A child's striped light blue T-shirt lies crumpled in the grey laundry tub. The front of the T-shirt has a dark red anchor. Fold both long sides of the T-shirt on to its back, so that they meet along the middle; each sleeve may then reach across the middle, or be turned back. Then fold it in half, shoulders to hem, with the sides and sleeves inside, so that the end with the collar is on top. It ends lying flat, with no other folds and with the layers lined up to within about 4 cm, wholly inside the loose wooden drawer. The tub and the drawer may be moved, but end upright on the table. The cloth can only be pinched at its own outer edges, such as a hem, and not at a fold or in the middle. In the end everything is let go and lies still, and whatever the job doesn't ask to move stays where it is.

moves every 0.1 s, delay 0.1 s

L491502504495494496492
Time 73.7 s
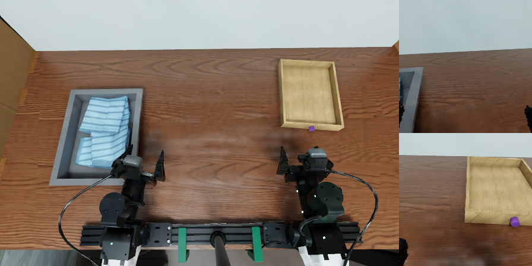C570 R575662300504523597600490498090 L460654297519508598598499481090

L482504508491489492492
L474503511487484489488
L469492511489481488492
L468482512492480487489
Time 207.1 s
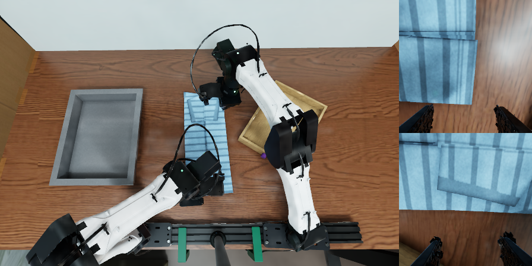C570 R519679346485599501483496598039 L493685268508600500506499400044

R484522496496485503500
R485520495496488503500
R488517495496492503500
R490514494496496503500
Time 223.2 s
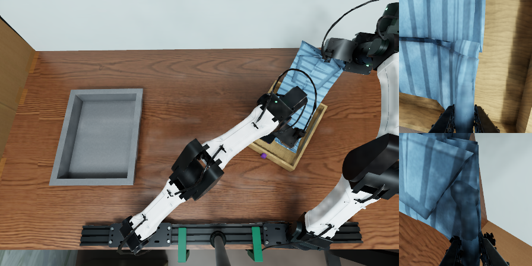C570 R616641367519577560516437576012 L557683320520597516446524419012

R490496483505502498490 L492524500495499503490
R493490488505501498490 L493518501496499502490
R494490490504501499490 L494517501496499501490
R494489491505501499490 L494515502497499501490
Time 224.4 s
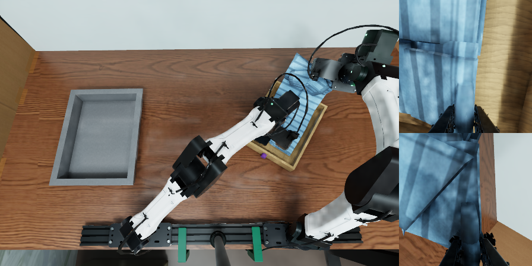C570 R611651359521577560515437576012 L555691320517598512447519418012

R498481499505501499490
R498481499505501499490
R498481499505501499490
R498481499505501499490
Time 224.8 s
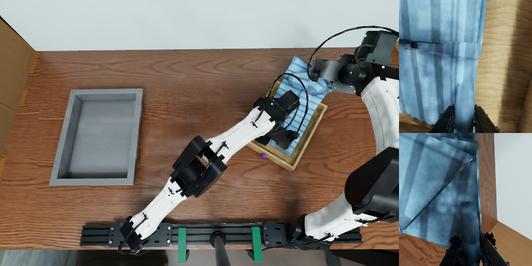C570 R611651359521577560515436576012 L555691320518598512447519418012

R499484500505501500490
R499491500
hold
R500503499
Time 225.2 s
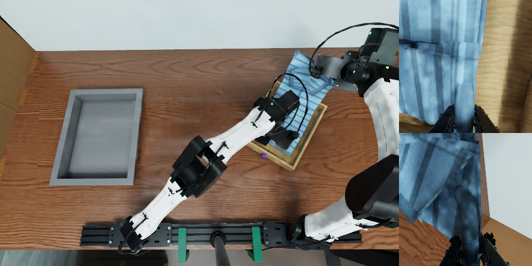C570 R610646359522574564515433572012 L555691320518598512447519418012

hold
hold
hold
hold
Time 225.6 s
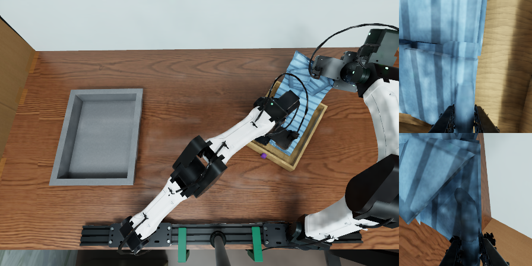C570 R610646358522574564515433573012 L555691320518598512447519418012

hold
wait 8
L500500500500501500516
L500500500500500500516
L500500500500500500513
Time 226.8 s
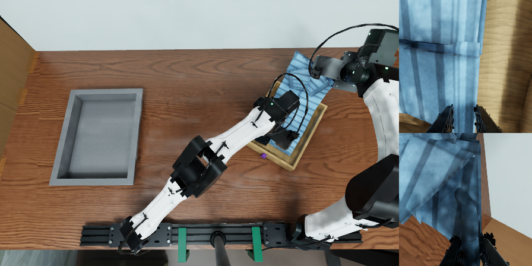C570 R610646358522574564515433573012 L555691320518598512446519418020

hold
hold
hold
L500485500500498500500
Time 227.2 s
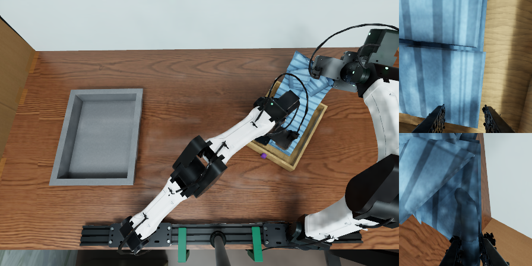C570 R610646358522574564515433573012 L555691320518598512446519418027

L500470500500496499500
L502455502501494498500
L506461505503494496500
R499499499504500497490 L506461505504494494500
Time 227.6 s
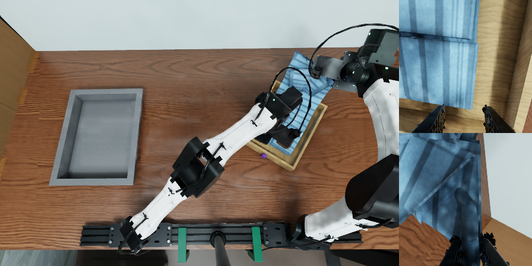C570 R610646358522574564515433573012 L554684319516598511448518416027

R499500497509500494490 L501461501503493495500
R498500493510500493490 L501447501505492493500
R497499493506500494490 L503448503506493492500
R496499495507499494490 L493444499505493494500
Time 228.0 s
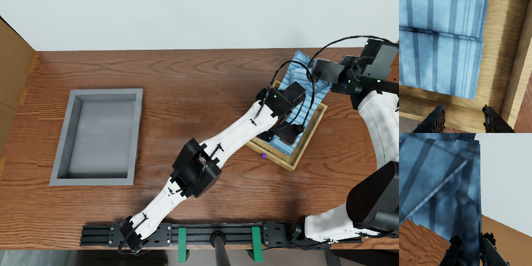C570 R611646358526565571513425565012 L554679319517598511453518414027

R496499496510499492490 L483441495502492497500
R495502494510499491490 L478440493501492499500
R495503493509499491490 L473448494501491500500
R495502494509499490490 L466458493499490502500
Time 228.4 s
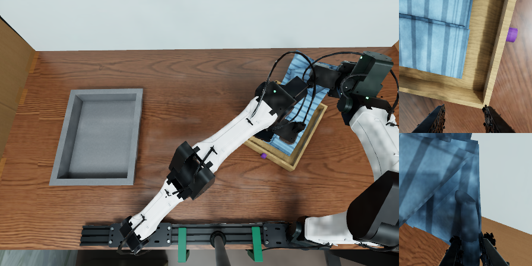C570 R610645357530552580506415553012 L548669315514599509457514411027

R496502494509500490490 L462466491497490505500
R494503490509501490490 L458473488497490505500
R492504486509501490490 L459478487499491503500
R490504484508502490490 L457477486500491501500
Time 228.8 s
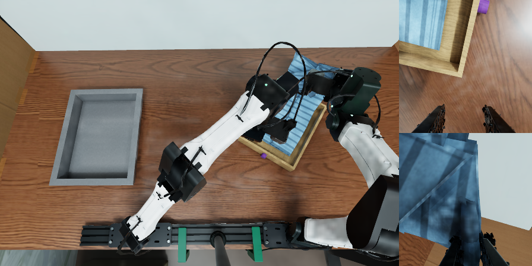C570 R609645355534536587497408539012 L537664311505600503463504407027

R493504489504501493490 L470476492502493499500
R490505484504502493490 L470477492503493499500
R486505478507502493490 L467482489502493499500
R481507472508503492490 L459482485501492501500
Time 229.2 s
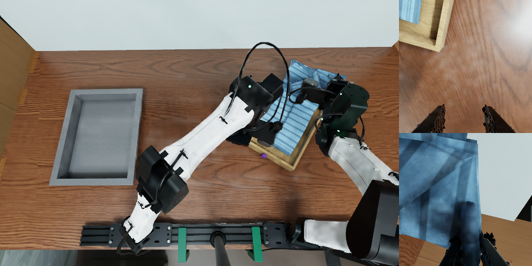C570 R606646350538524589490405530012 L526661306503600501469502405027

R488508480504503494490 L470481492502493499500
R489511480500504496490 L471481492503493499500
R488510478499505498490 L467484489502493500500
R483510474500505498490 L460484485501492501500
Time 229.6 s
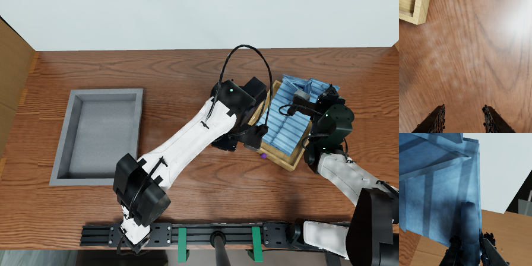C570 R601649342540517590486404524012 L515659302501600499474499403027

R490505481501504499490 L471483492502493499500
R491509481500505500490 L470484491502493499500
R489511478500505500490 L465487487501493501500
R484515474500505501490 L459487484501492501500
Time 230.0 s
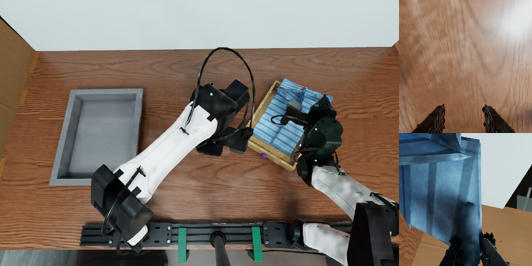C570 R596651335542516589485404524012 L505657298500600497480497402027

R491511481500505501490 L470485489502494500500
R492515480500506502490 L483487495502496500500
R489519477499506503490 L492492498
R488522477498506503490 L494494497
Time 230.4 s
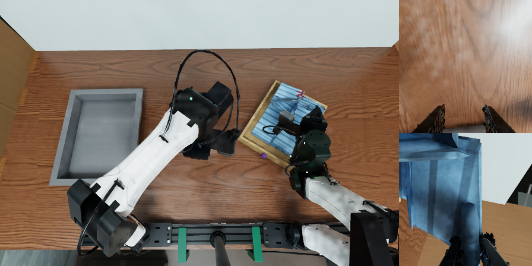C570 R591656327544516588486404525012 L498654295500600498485498401027

R489524477495508506490 L494494498
R489526476493509509490 L494494498
R492522479494509509490 L496494499
R493520479496510511490 L497495500
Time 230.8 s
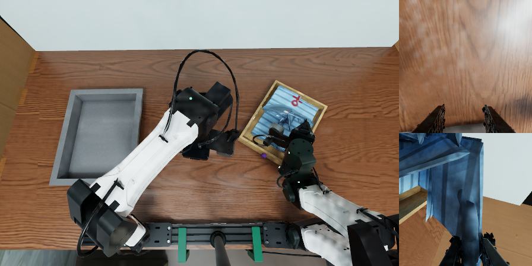C570 R585665320546526585491407534012 L497654295499600497485497401027

R493521480495510511490 L498496500
R493515485497508510490 L499498500
R494510490500508510490
R494509493500507509490
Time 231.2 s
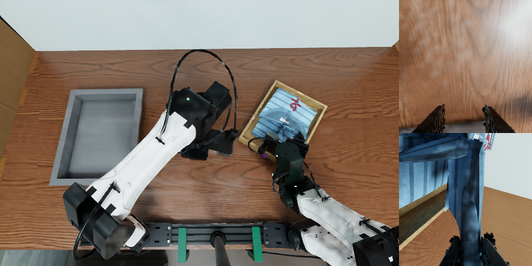C570 R583673312549539578501410544012 L496653295500600499486499401027

R493509495499506508490
R493506498499504507490
R493506500499503506490
R494506500499502505490
